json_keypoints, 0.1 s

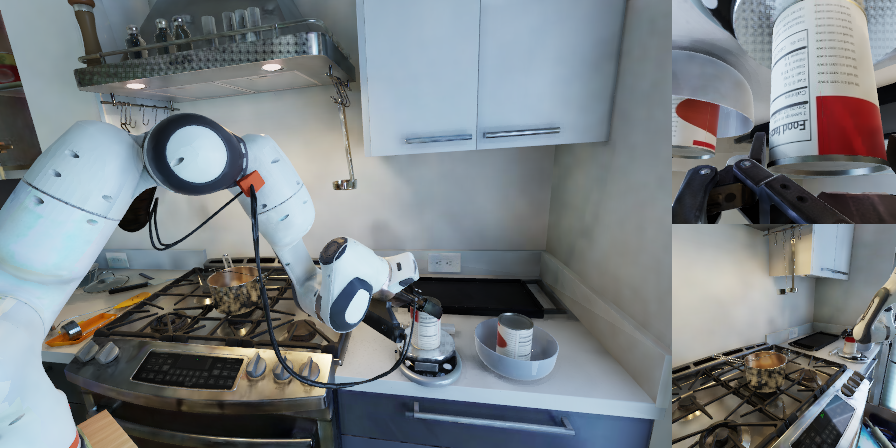R 711 -257 131, 72 -26 -65, 33 94 0, 88. Camera -2 -563 566, 75 61 -25, 61 -79 -7
{"arm": {"points": [625.1, -226.0, 208.9, 693.3, -307.4, 131.3, 729.3, -206.0, 131.1]}}

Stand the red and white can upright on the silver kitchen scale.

{"arm": {"points": [626.6, -225.2, 198.6, 693.9, -306.5, 120.1, 730.0, -204.7, 119.8]}}
